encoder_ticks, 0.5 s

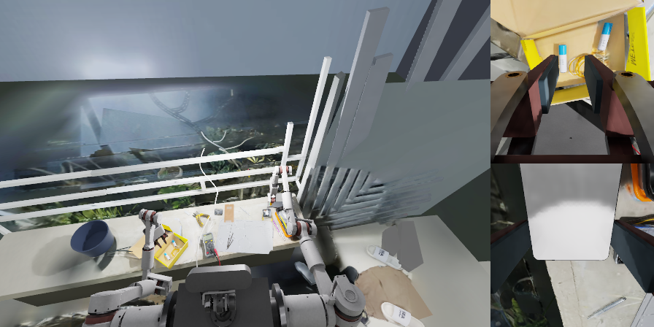R joints 165 -93 -74 -22 -16 91 89, 732 -290 77, 9 0 -100, -100 4 -9, 67. L joints -111 -92 104 -123 -4 143 -60, 421 377 131, 0 0 -100, 67 -74 0, 24. Camera -122 -50 1315, 69 -5 -72, -6 -100 0
3925,988,1205,1794,1862,3086,3061,67,786,996,3230,652,1997,3679,1369,24

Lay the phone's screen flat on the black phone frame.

3932,1003,1257,1927,1817,2964,3076,54,786,996,3230,652,1997,3679,1369,25
